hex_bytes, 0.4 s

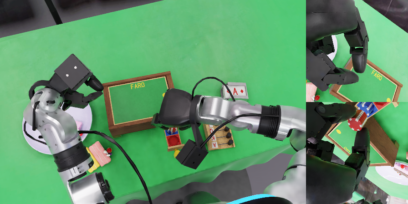R 52 645 217, 2 99 15, -100 2 4, 22, tips 15 66 130, 14 96 126, -32 41 64. L -127 567 271, 75 66 -3, 10 -15 -98, 5, tips 7 -79 119, 7 -91 127, -39 -44 57. Camera 771, 0 92 40, 100 0 0

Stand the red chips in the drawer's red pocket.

8877DD83A8008097A3EF8800800800800800800800800800800800800800800800F82800800800800800800800800800
